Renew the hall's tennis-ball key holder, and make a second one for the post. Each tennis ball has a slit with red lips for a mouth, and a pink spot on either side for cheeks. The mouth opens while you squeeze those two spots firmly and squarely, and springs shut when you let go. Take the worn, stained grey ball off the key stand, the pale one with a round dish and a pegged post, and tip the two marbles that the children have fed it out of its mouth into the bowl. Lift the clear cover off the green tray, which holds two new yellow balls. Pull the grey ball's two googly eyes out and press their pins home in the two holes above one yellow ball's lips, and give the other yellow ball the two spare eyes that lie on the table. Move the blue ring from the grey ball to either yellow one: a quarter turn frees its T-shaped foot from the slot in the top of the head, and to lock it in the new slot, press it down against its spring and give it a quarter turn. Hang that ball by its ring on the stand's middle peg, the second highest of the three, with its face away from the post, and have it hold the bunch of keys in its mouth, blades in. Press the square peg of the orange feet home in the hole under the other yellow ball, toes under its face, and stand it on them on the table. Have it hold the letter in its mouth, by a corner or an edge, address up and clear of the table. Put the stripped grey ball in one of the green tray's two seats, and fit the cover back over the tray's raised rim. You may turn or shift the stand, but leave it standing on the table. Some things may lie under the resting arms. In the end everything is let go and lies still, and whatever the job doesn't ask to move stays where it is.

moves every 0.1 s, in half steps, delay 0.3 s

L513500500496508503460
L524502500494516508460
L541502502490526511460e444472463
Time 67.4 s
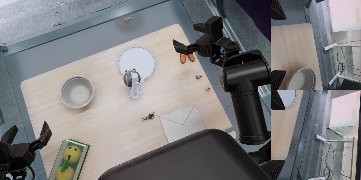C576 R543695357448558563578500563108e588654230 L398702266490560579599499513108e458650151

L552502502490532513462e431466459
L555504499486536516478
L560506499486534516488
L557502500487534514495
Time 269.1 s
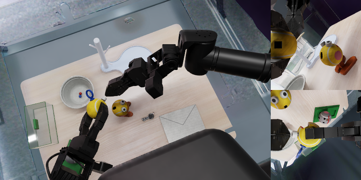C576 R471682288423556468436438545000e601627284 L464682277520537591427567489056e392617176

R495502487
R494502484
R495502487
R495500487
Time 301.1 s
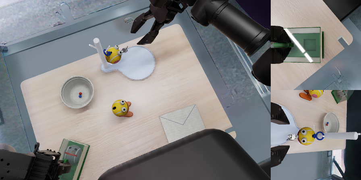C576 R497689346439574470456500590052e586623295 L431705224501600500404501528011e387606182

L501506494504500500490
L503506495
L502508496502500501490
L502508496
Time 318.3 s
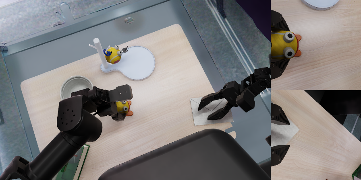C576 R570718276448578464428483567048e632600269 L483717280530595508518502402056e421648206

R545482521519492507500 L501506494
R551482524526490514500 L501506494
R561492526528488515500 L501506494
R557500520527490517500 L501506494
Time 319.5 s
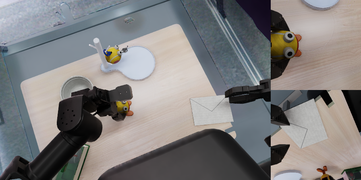C576 R595715292425566498436428527046e632599268 L483717280530595508518502402056e421648206

R519514507514498509500 L501506494
R519514502512496508500 L501506494
R517512501510498507500 L501506494
R510510502505500504500 L501506494
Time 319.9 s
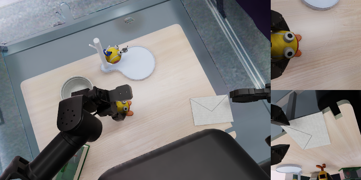C576 R600718293418558503443419515046e630609265 L483717280530595508518502402056e421648206

R511510501505498504500 L501506494
R512508503508498506500 L501506494
R514512502509498504500 L501506494
R511510501505498503500 L501506494
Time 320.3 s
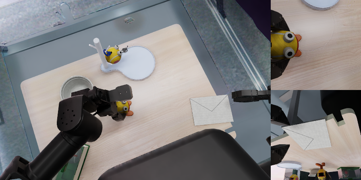C576 R603720294415553505448415508046e627616264 L483717280530595508518502402056e421648206

R506508501 L501506494
R504504502 L501506494
L501506494
L501506494
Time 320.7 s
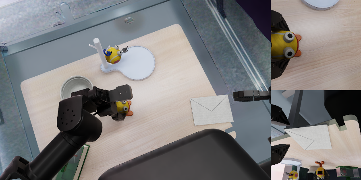C576 R604721294413549506451413503046e623622264 L483717280530595508518502402056e421648206

R503502495 L501506494
R503502495 L501506494
R502502496 L501506494
R504502497 L501506494
R504502497 L501506494
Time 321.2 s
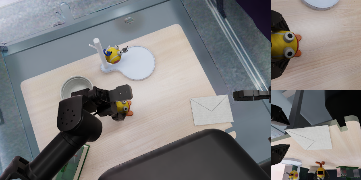C576 R604721295413549506451413503046e622623264 L483717280530595508518502402056e421648206

R504502497 L501506494
R504502497 L501506494
R504502497 L501506494
L501506494
L501506494
L501506494
L501506494
R487512499 L501506494
R478524499 L501506494
R480520500 L501506494
R482514501 L501506494
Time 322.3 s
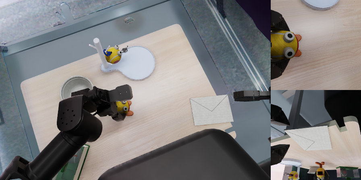C576 R604722294414550506450413503046e622624264 L483717280530595508518502402056e421648206

R483512503 L501506494
R481510502 L501506494
R483508503 L501506494
R488506503 L501506494
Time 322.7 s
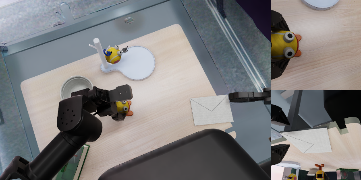C576 R601726294414550506450413503046e620626264 L483717280530595508518502402056e421648206

R488504503 L501506494
R488506503 L501506494
R487506505 L501506494
R489506504 L501506494
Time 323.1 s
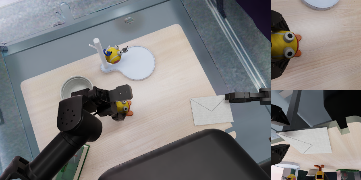C576 R598728294414550506450413503046e620627264 L483717280530595508518502402056e421648206

R492502503500502500460 L501506494
R499500502500502500460 L501506494
R502498501500500500464 L501506494
R502500501501500498483 L501506494
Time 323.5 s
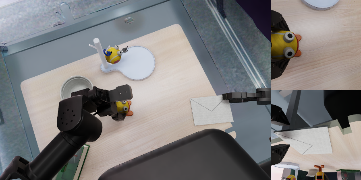C576 R596729294414550506450413503041e619627264 L483717280530595508518502402056e421648206

R502504501499500497484 L501506494
R504504500499500497484 L501506494
R504504500 L501506494
R505504498 L501506494
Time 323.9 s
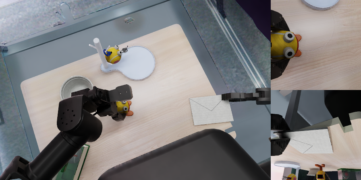C576 R595728295413549507451413504018e620627264 L483717280530595508518502402056e421648206

R505504498 L501506494
R505504498 L501506494
R504504500 L501506494
R504504500 L501506494
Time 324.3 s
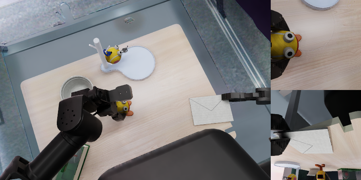C576 R595728295413549507451413504018e620626264 L483717280530595508518502402056e421648206

R504504500 L501506494
R504504500 L501506494
R504504500 L501506494
R504504500 L501506494
R504504500 L501506494
R500478500 L501506494
R494454499 L501506494
R490430498 L501506494
R487424494499498502486 L501506494
R485422493499498502489 L501506494
R486426491498498499492 L501506494
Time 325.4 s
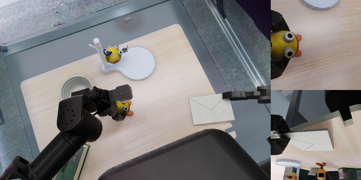C576 R594723295414550507450414504014e626617264 L483717280530595508518502402056e421648206

R486426491496500500495 L501506494
R482426492493500501500 L501506494
R476440489486504502500 L501506494
R472454489479508503500 L501506494
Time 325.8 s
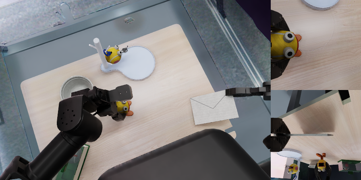C576 R591707296414550507450413504005e633599266 L483717280530595508518502402056e421648206

R471476487473510505497 L501506494
R472490489471512506497 L501506494
R469496496471516506497 L501506494
R465498499468516507497 L501506494
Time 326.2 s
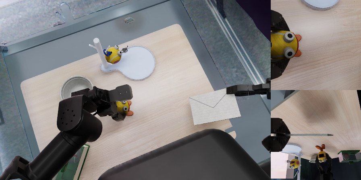C576 R587697294414550505451414517005e633587270 L483717280530595508518502402056e421648206

R465498499468516507497 L501506494
R464496501470516508497 L501506494
R467496500468516507497 L501506494
R465498499468518507497 L501506494
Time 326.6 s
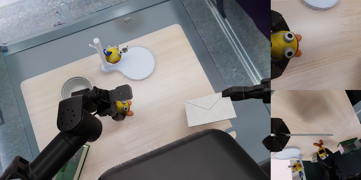C576 R581698291413549502456420541005e633591269 L483717280530595508518502402056e421648206

R466498502468518507497 L501506494
R466498497467516509497 L501506494
R469500496468516507497 L501506494
R469500496468518507497 L501506494
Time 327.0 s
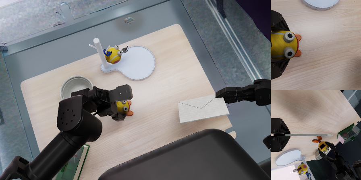C576 R575698289411546500465432564005e633599267 L483717280530595508518502402056e421648206

R469500495466518506497 L501506494
R469502490466516506497 L501506494
R472500489466516506497 L501506494
R472500489466516506497 L501506494
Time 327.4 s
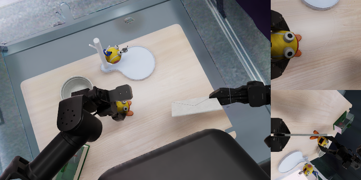C576 R569698288410543500476449582005e632606265 L483717280530595508518502402056e421648206

R469500486465516508497 L501506494
R468500487465516508497 L501506494
R469500486466516506497 L501506494
R470500488466516506497 L501506494
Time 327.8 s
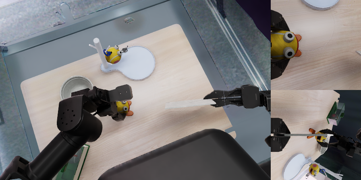C576 R564699286408539500487471595005e631609263 L483717280530595508518502402056e421648206

R471498487466516506497 L501506494
R472498489466516506497 L501506494
R473496487466516506497 L501506494
R473498487466516506497 L501506494
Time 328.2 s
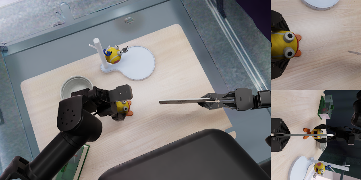C576 R558699283407535501499495600005e631609262 L483717280530595508518502402056e421648206

R472498485464516505497 L501506494
R471498487464518505497 L501506494
R473496487467518505497 L501506494
R474496486466516506497 L501506494
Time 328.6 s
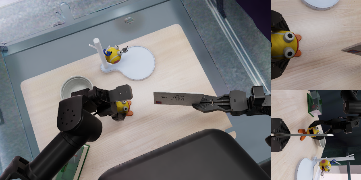C576 R552699281405532503510519598005e632608262 L483717280530595508518502402056e421648206

R475496486464516505497 L501506494
R475498486464516505497 L501506494
R475496486466516506497 L501506494
R474498486466518506497 L501506494
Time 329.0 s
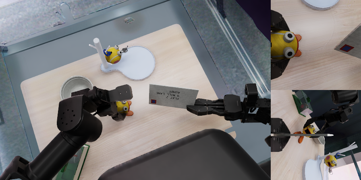C576 R547699279405530507520543588005e633607262 L483717280530595508518502402056e421648206

R474496484467518505497 L501506494
R474496484467516505497 L501506494
R475498486464516505497 L501506494
R475496486464516505497 L501506494
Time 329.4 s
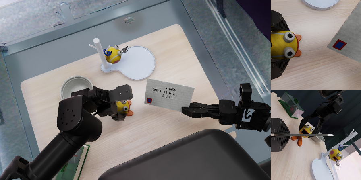C576 R541698276405528511527564572005e633606262 L483717280530595508518502402056e421648206

R476496485466516506497 L501506494
R476496485466516506497 L501506494
R474498484466518506497 L501506494
R474496486469516505497 L501506494
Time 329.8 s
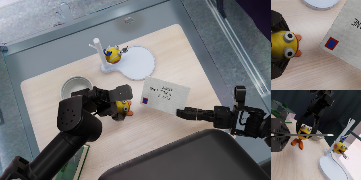C576 R537698274405527516531581550005e633605262 L483717280530595508518502402056e421648206

R484498488479510503497 L501506494
R488498492484508501497 L501506494
R487500494482508501497 L501506494
R485500493481508502497 L501506494
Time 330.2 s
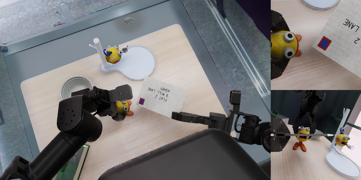C576 R532697271406527520532590528005e633605261 L483717280530595508518502402056e421648206

R490500498488506503497e502502490 L501506494
R488498497488508503497e502502490 L501506494
R489498495484510501497 L501506494
R490500493487506500497 L501506494
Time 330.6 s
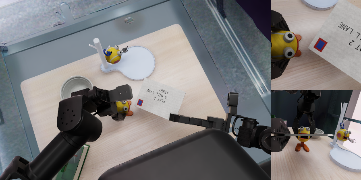C576 R530697269406528521532594516005e633605261 L483717280530595508518502402056e421648206

R495502496494502499497 L501506494
L501506494
L501506494
L501506494
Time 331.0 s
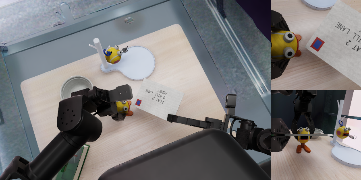C576 R528697268407528523531595507005e634606260 L483717280530595508518502402056e421648206

L501506494
L501506494
L501506494
L501506494
R499504502500500504497 L501506494
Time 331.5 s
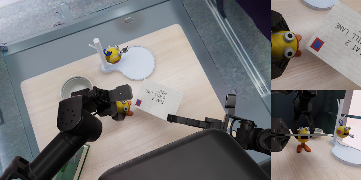C576 R528697268407529523531595506005e634606260 L483717280530595508518502402056e421648206

R498510504499500506497 L501506494
R499512506499500506497 L501506494
R498510508499500506497 L501506494
R497512507499500506497 L501506494
R495510506501500507497 L501506494
R491508505 L501506494
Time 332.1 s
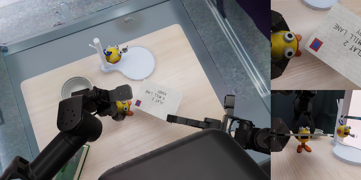C576 R528699268406526523527596505005e633608259 L483717280530595508518502402056e421648206

R488506503 L501506494
R486504502 L501506494
R487502500 L501506494
R485502500 L501506494
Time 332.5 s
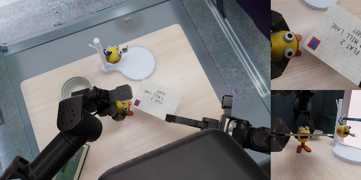C576 R527701269405523523524597504005e632612258 L483717280530595508518502402056e421648206

R487502500 L501506494
R488502501 L501506494
R488504501 L501506494
R488502501 L501506494
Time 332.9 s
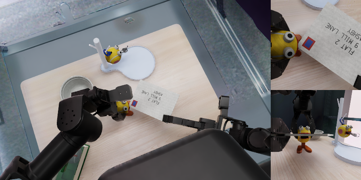C576 R524701268405522523524597504005e631614258 L483717280530595508518502402056e421648206

R487502500 L501506494
R485502500 L501506494
R487502499 L501506494
R496502500 L501506494
